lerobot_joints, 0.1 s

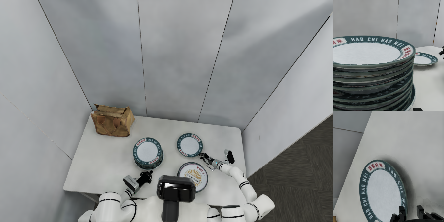R joints 17 88 -123 -65 -74 -27 200, 425 -198 45, 54 51 -67, -49 -46 -74, 25. L joints 14 -109 134 55 -1 42 -13, 286 135 36, 76 -55 -34, -58 -81 0, 0. Camera -94 24 1387, 54 3 -84, 8 -100 2
{"right_j1.pos": 16.7, "right_j2.pos": 88.3, "right_j3.pos": -122.8, "right_j4.pos": -65.2, "right_j5.pos": -74.4, "right_j6.pos": -27.2, "right_j7.pos": 199.8, "right_grip.pos": 40, "left_j1.pos": 13.8, "left_j2.pos": -108.6, "left_j3.pos": 134.2, "left_j4.pos": 54.9, "left_j5.pos": -0.8, "left_j6.pos": 42.1, "left_j7.pos": -13.3, "left_grip.pos": 0}

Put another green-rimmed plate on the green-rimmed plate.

{"right_j1.pos": 16.9, "right_j2.pos": 88.0, "right_j3.pos": -122.9, "right_j4.pos": -65.4, "right_j5.pos": -74.6, "right_j6.pos": -27.0, "right_j7.pos": 200.2, "right_grip.pos": 40, "left_j1.pos": 13.8, "left_j2.pos": -108.6, "left_j3.pos": 134.2, "left_j4.pos": 54.9, "left_j5.pos": -0.8, "left_j6.pos": 42.1, "left_j7.pos": -13.3, "left_grip.pos": 0}
